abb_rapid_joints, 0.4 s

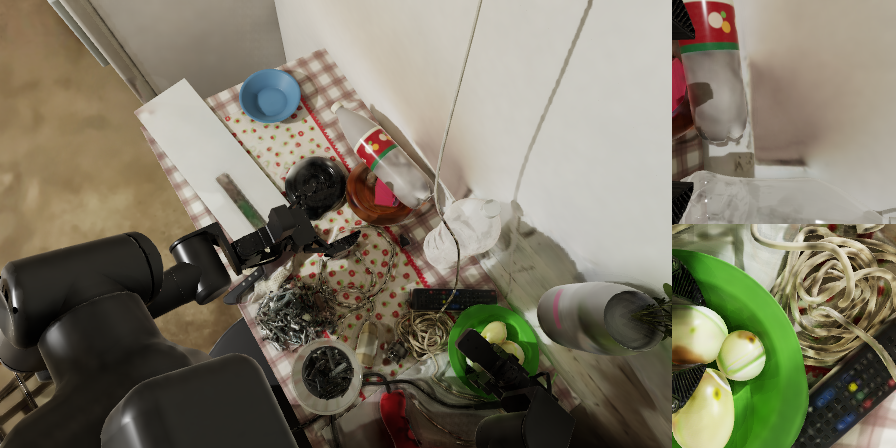R joints -38 -41 65 -88 22 26 58, 443 -197 35, 10 15 -98, 97 21 13, 45. L joints 37 10 2 -116 6 -3 -4, 382 236 179, 96 -13 -23, -13 -99 -2, 105. Camera 194 23 1063, 15 22 -96, 82 -57 0
T_ROB_R: MoveAbsJ [-38.2,-41.3,65.4,-87.6,21.8,26.1,58.5], vmax, fine, tool0;
T_ROB_R: g_MoveTo 44.8;
T_ROB_L: MoveAbsJ [37.2,9.9,1.5,-115.9,6.5,-3.1,-3.9], vmax, fine, tool0;
T_ROB_L: g_MoveTo 105.2;

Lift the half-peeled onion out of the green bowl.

T_ROB_R: MoveAbsJ [-33.5,-48.3,56.0,-98.4,10.8,30.0,57.5], vmax, fine, tool0;
T_ROB_R: g_MoveTo 0.0;
T_ROB_L: MoveAbsJ [40.4,16.8,3.3,-127.0,22.3,10.6,-3.2], vmax, fine, tool0;
T_ROB_L: g_MoveTo 88.7;
